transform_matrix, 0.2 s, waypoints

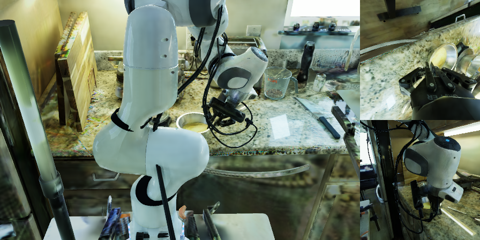R 445 -192 52, 14 37 -92, 30 87 40, 9. Camera -580 -50 804, 82 -2 -57, -3 -100 0
matrix: -0.944 0.298 0.142 0.445 0.330 0.867 0.374 -0.192 -0.012 0.400 -0.916 0.052; gripper: 0.009

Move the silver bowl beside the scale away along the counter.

matrix: -0.938 0.315 0.142 0.442 0.345 0.857 0.382 -0.190 -0.001 0.407 -0.913 0.063; gripper: 0.000
